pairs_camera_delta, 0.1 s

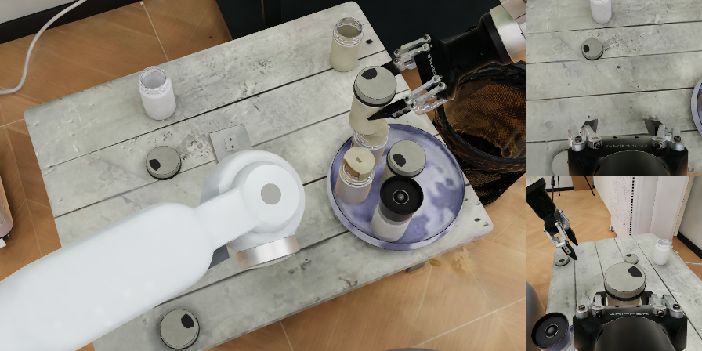R 149 -106 907, -81 37 46, -15 -88 45, 51. L -39 67 895, -11 13 98, 95 -28 15, 73. Camera 1265, 0 -46 -89

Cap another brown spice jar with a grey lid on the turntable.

R: position x=+30 y=-5 z=+4 rotation rx=-0.2 ry=+0.1 rz=+0.3 grip=-41 | L: position x=-12 y=+26 z=-2 rotation rx=+0.0 ry=-0.7 rz=-1.3 grip=+1
